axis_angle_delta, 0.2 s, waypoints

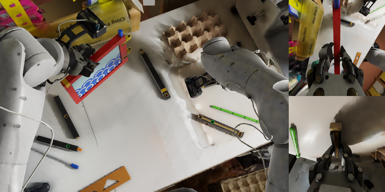R 459 -403 13, -2 -26 -97, 100 -9 1, 19. L 562 0 306, 18 -47 -87, -93 -36 0, 19. Camera 200 2 1063, 28 -12 -95, -39 -92 0

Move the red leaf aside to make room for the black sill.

right position: 0.0 0.0 0.0; rotation: 0.35 0.72 0.60 0.1; gripper: 0.4
left position: 1.2 0.2 -0.7; rotation: -0.07 0.03 1.00 2.0; gripper: 0.5
